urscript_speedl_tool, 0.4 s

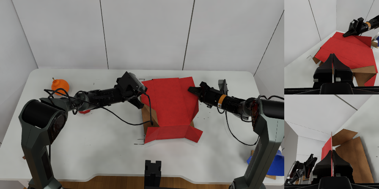R 210 821 666, -73 27 63, 37 93 3, 3. L 7 783 638, 76 39 52, 56 1 -83, 0. Camera 980, 0 79 62, 100 0 0

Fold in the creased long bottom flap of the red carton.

speedl(in_tool([0.000, 0.000, 0.000, 0.00, 0.00, 0.00]), a=5) # right
rq_move(255) # right
speedl(in_tool([-0.006, -0.009, 0.028, -0.08, -0.04, 0.03]), a=5) # left
rq_move(255) # left
